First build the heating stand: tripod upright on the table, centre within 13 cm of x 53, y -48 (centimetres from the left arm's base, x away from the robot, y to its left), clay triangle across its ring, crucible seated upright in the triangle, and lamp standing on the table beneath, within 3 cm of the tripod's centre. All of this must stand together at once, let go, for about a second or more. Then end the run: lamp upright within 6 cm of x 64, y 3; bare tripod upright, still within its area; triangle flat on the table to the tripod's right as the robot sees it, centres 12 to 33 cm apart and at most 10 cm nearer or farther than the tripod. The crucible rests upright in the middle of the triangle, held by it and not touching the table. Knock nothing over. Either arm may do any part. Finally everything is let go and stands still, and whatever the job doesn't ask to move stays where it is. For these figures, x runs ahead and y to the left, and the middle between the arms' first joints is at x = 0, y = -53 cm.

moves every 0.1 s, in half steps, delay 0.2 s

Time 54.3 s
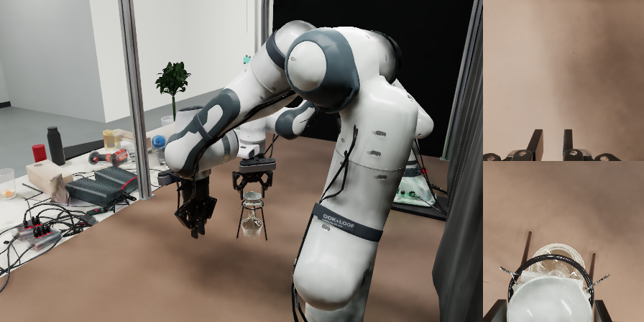C521 R512653552500600500402500482085e609552614 L471642477500600500568500574021e543516402

hold
hold
hold
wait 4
R502490504
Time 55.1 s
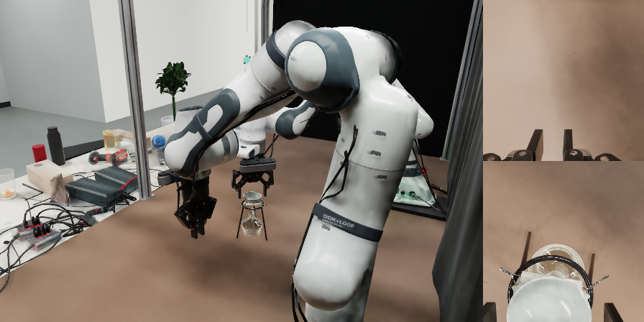C521 R512652552500600500402500482087e609551614 L470642477500600500568500574021e543516402

R500480504
R500466506
R500456506
R503452512498498496460
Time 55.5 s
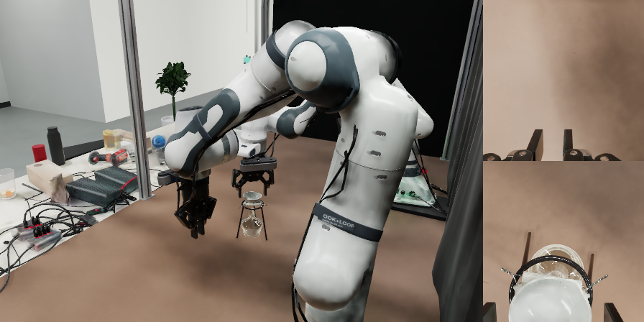C521 R512650552498600500402499482087e610550614 L470642477500600500568500574021e543516402

R505450518498498494460
R506456527498496494460
R504462530496496494460
R503474540497494492466
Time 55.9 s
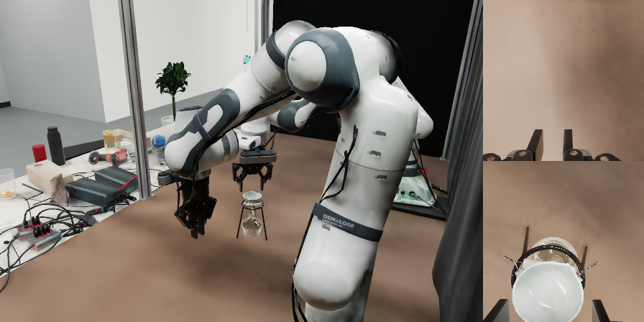C521 R511643554497600502402497482056e612548615 L470642477500600500568500574021e543516402

R504482546497494492477
R506492551495494490492
R508496551495494490500
R511506537493496491500
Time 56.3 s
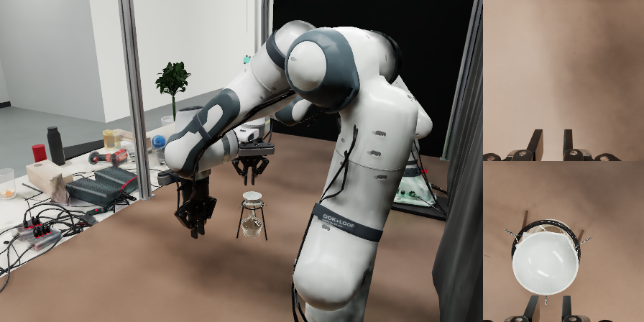C521 R508640561496600503402496481022e613546617 L470642477500600500568500574021e543516402

R512512523493496491500
R514510505493496491500
R513506493493496493500
R509500489490496495500
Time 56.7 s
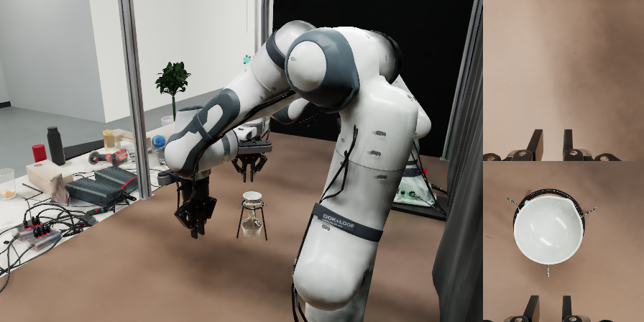C521 R508642568498600504402498481022e613545620 L470642477500600500568500574021e543516402

R507498489490496495500
R507496489490496495500
R507496491490496495500
R505496492492498495500
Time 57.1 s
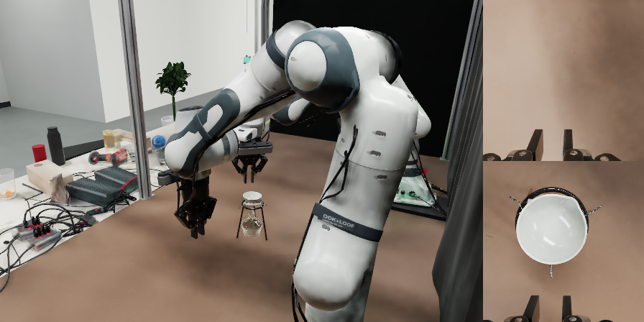C521 R509642568498600503402499481022e613545620 L470642477500600500568500574021e543516402

R502498496
hold
hold
hold
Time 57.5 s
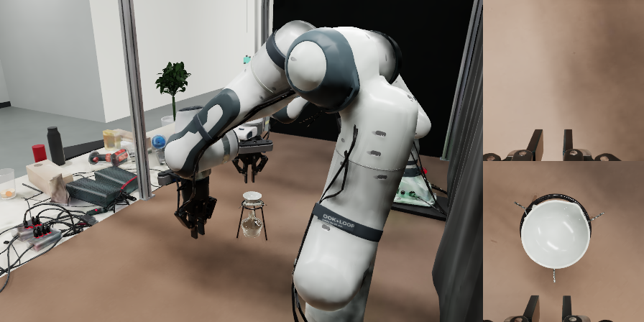C521 R510642567500600500402500479022e614545620 L470642477500600500568500574021e543516402

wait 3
R500512494
R503522488
R503538488
R501552488
R497558490
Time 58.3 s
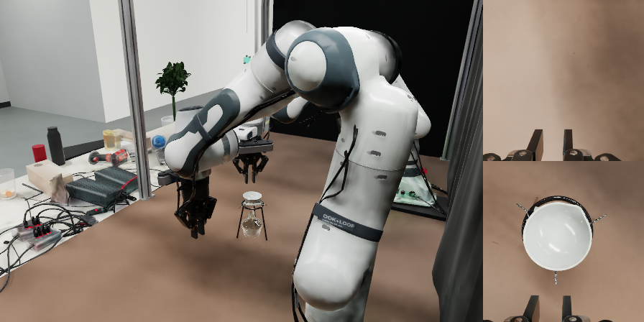C521 R510642567500600500402500479022e613545620 L470642477500600500568500574021e543516402

R493558491
R488552497
R486544499
R486536501
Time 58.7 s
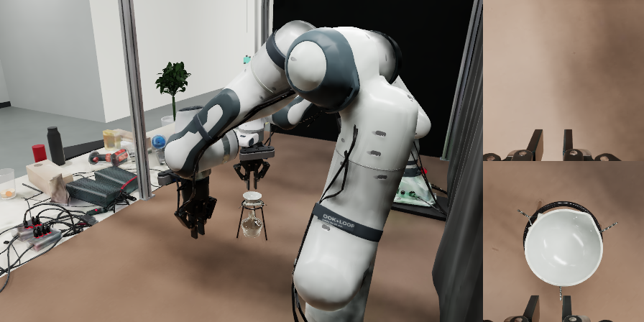C521 R512649565502600498402501478022e612547620 L470642477500600500568500574021e543516402

R486530501506502504500
R486524501506502504500
R486518501506502504500
R486516503506500504500
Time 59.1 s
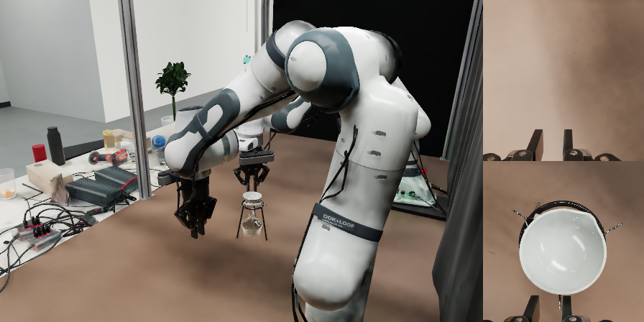C521 R512652565502600497402502479022e611548621 L470642477500600500568500574021e543516402

R486516503506500504500
R486516503506502504500
R486516503506500504500
R486514501506500504478
R490510499506502504478
R492504499504502502479
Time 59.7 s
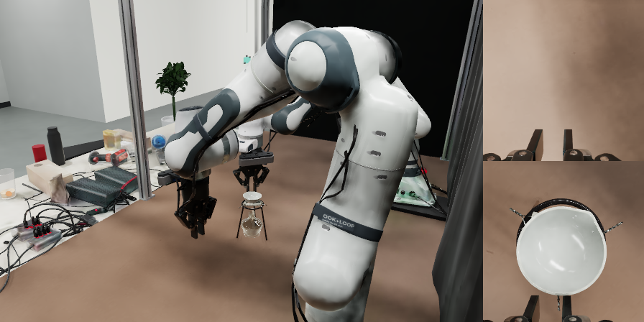C521 R511654565501600498402501478021e611548620 L470642477500600500568500574021e543516402

R494498500502502502495
R494498502
R496498502
R496498502
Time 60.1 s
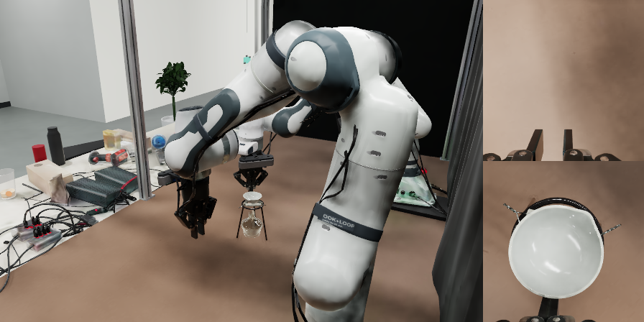C521 R511654565500600500402500479001e610549619 L470642477500600500568500574021e543516402

hold
hold
hold
hold
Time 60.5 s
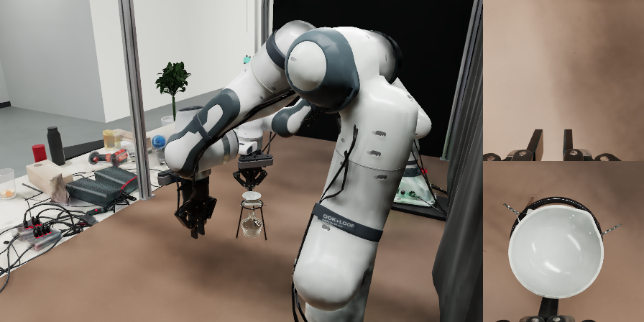C521 R510654565500600500402500479001e610549620 L470642477500600500568500574021e543516402

R502492500
R502486500
R502474500
R504464500
R508458501
R514456499
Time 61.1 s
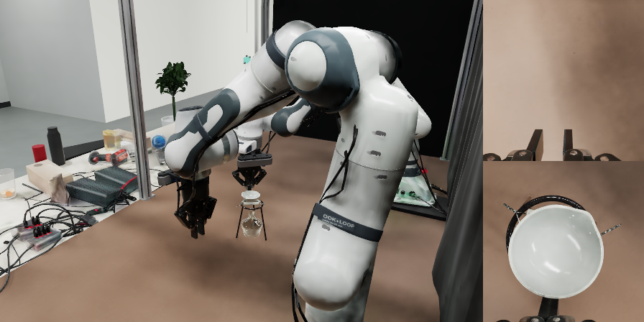C521 R509653565499600499402499480001e610549619 L470642477500600500568500574021e543516402

R518462499
R520470502
R522478502
R522482502
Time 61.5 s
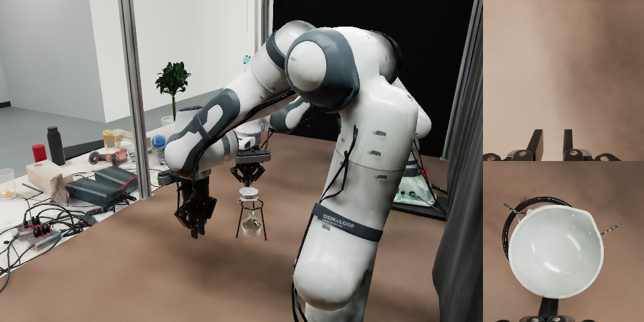C521 R507650565498600499402498480001e611549619 L470642477500600500568500574021e543516402

R522484502
R520484502
R516488501
R514494501
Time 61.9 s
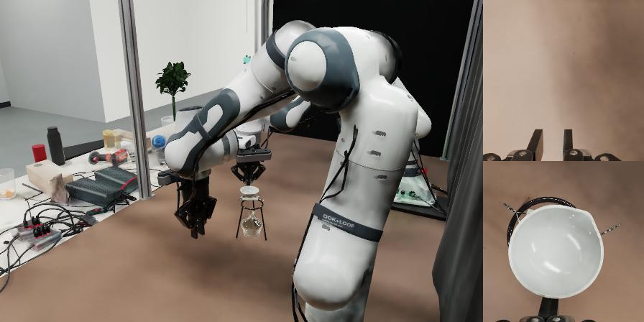C521 R508648565499600501402499480001e611548619 L470642477500600500568500574021e543516402

R512500499
R508504501
R504504502
hold
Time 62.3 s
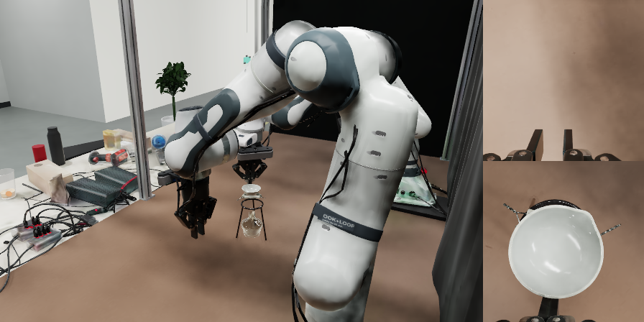C521 R510647565500600501402500480001e612547619 L470642477500600500568500574021e543516402

hold
hold
R496498496
R498500496
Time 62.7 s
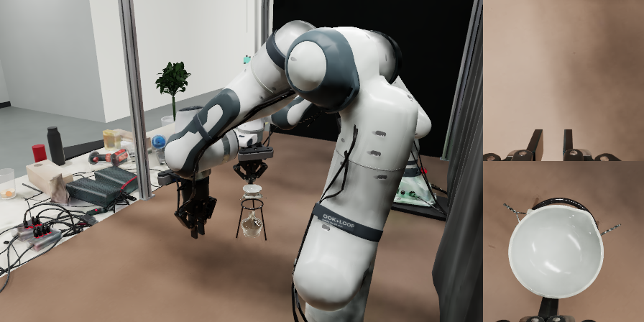C521 R510647566501600500402501479001e612547620 L470642477500600500568500574021e543516402

R498500496
R498500496
hold
hold
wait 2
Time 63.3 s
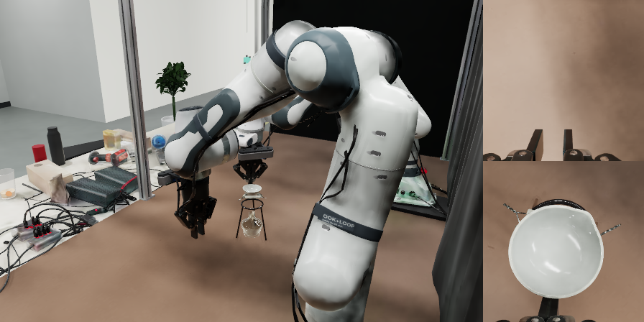C521 R510647565500600500402500479001e612547620 L470642477500600500568500574021e543516402

R500492504
R501484508
R504480526
R509478543
R515486565
R518494582
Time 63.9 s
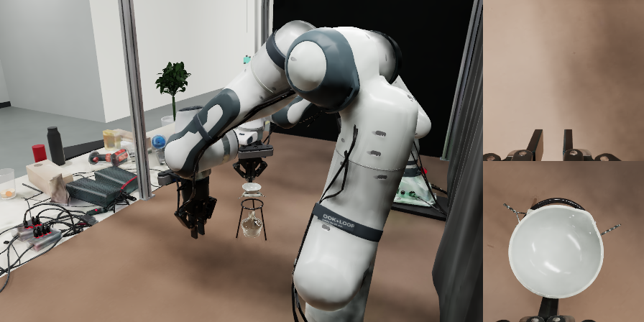C521 R510645567499600499402499479001e613545621 L470642477500600500568500574021e543516402

R522508602
R527518615
R530528629
R533534637
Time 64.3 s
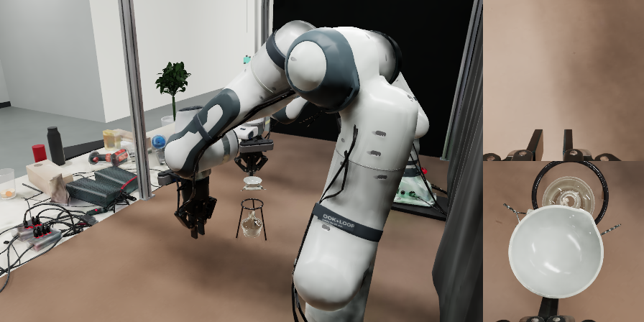C521 R512645581500600500402500479001e617541626 L470642477500600500568500574021e543516402

R534536633
R532536627
R527534611
R524534598
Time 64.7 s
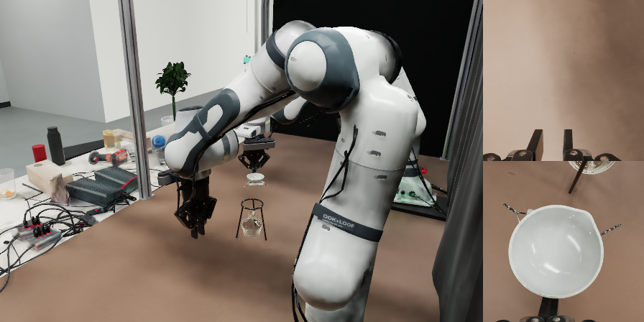C521 R516651603500600499402500480001e621538633 L470642477500600500568500574021e543516402

R519536584
R516538576
R513544569
R511550567
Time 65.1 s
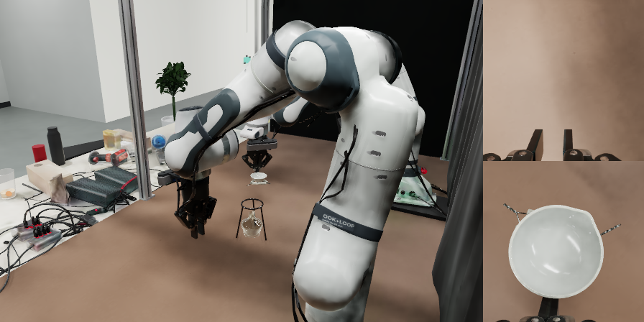C521 R519657616500600499402500480001e623537638 L470642477500600500568500574021e543516402

R507556559
R502562550
R497570540
R491576531
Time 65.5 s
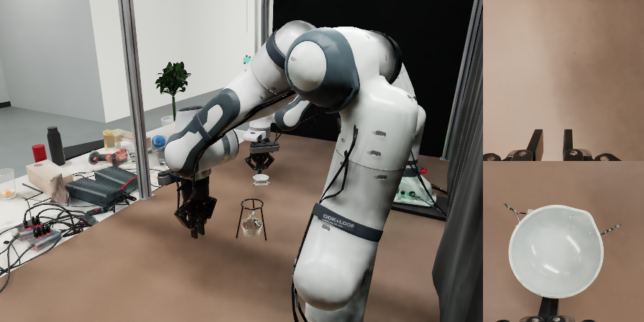C521 R523665628500600499402500481001e624537641 L470642477500600500568500574021e543516402

R488582525
R484586521504494500498
R483578515504494500498
R481568509504494500498
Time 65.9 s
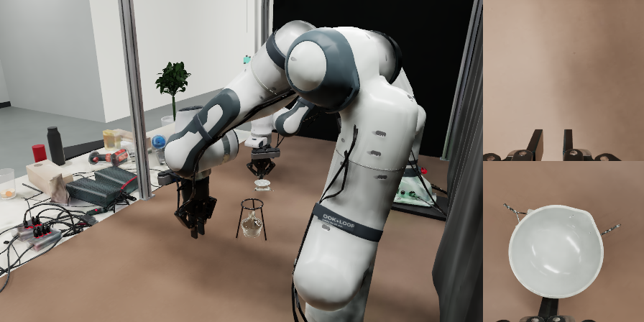C521 R524674632500600498402500481001e621540644 L470642477500600500568500574021e543516402

R480554504506496502498
R476544504506496502498
R476534504506496502498
R476530502506496500498
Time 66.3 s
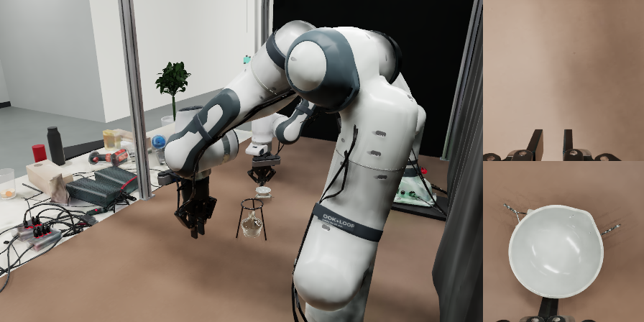C521 R525682632501600497402500481001e618544646 L470642477500600500568500574021e543516402

R476524502508496501498
R476520504508496501498
R474518504508496501498
R476518504508498501498
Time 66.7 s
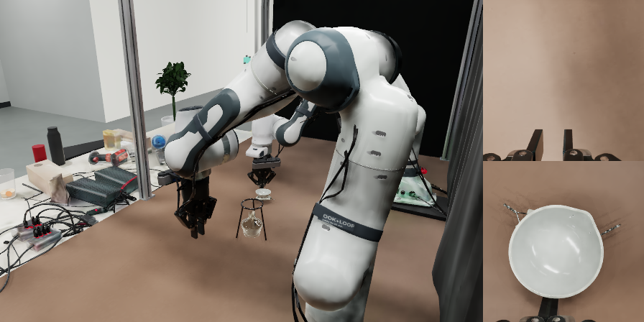C521 R525684632501600496402500480001e617545646 L470642477500600500568500574021e543516402

R476518504508498501520
R476518504508498501520
R478516502506498500520
R486512501502500500508
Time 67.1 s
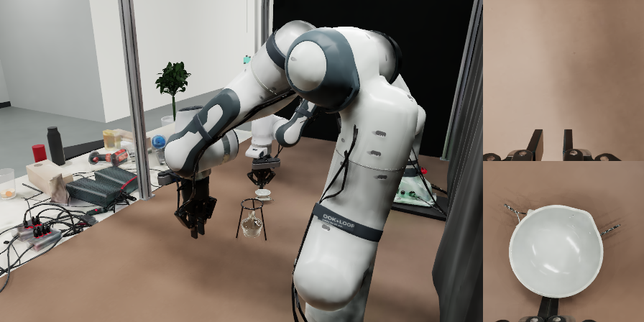C521 R524684633500600498402500479014e617546646 L470642477500600500568500574021e543516402

R494508502
hold
R504496504
R506494502
